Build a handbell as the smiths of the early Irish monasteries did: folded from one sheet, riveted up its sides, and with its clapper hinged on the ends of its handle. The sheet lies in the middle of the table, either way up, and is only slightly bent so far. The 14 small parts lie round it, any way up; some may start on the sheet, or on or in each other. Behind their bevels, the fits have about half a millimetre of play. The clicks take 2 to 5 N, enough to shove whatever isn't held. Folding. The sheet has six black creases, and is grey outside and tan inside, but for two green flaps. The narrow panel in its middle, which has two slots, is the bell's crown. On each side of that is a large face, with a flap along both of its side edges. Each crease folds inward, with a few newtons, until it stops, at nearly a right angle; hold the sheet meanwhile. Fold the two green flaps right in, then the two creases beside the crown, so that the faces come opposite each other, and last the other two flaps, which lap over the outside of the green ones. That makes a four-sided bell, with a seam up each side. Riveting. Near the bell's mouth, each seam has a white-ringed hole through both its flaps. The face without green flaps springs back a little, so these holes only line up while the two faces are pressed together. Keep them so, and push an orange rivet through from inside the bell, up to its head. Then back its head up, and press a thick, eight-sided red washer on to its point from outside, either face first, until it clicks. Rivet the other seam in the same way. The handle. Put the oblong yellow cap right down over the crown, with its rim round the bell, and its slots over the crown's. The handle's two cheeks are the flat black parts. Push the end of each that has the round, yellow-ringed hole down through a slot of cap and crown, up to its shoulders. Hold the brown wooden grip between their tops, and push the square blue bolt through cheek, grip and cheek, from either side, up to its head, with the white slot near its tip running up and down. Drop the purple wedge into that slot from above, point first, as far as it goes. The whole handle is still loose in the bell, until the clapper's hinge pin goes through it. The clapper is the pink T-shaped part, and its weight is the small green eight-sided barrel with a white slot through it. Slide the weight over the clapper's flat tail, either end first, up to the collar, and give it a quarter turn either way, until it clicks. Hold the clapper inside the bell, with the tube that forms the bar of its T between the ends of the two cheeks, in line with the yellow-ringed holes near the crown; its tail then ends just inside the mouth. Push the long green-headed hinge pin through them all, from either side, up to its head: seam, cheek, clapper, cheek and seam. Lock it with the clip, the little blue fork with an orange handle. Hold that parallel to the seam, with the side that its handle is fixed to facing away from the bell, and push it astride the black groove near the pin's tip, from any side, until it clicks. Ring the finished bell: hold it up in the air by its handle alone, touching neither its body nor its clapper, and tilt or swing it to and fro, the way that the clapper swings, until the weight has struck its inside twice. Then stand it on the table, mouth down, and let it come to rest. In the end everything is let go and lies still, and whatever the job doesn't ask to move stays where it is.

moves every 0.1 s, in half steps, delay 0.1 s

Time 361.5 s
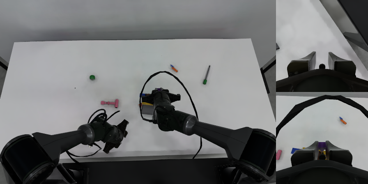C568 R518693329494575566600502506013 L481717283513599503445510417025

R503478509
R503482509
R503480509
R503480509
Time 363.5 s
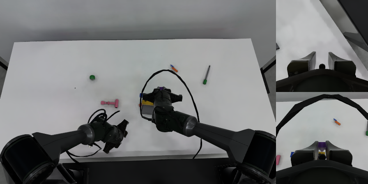C568 R521690328501574567600502496013 L481717283513599503445510417025

R497516486497510501490
R495512490497506501490
R495510492
R494510494
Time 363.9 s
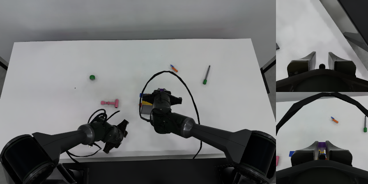C568 R521690327504574567600502492013 L481717283513599503445510417025

R493510493
R493510493
R494508494
R498504496
hold
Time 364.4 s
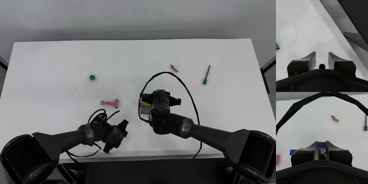C568 R520691327504575566600502491013 L481717283513599503445510417025

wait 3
R503500499
hold
hold
R503506499
R502512501
R503516499
R501518498
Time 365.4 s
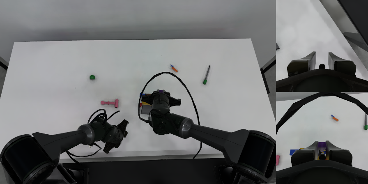C568 R520692326504575566599503490013 L481717283513599503445510417025

R500518500
R497518501
R496518500
R496518500
